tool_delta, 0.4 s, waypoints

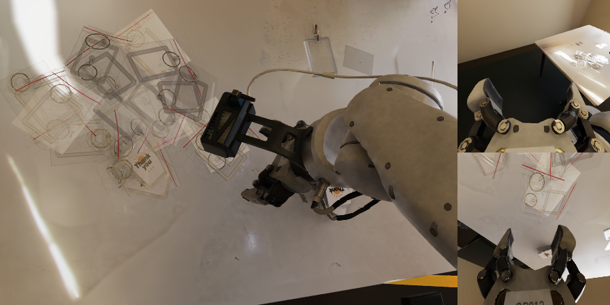R 286 654 123, -11 99 4, 44 1 90, 81. L -435 402 30, 34 26 90, 94 -1 -35, 126. Camera 708, 34 92 20, 94 -35 0

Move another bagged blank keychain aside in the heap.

R618422526491481570501
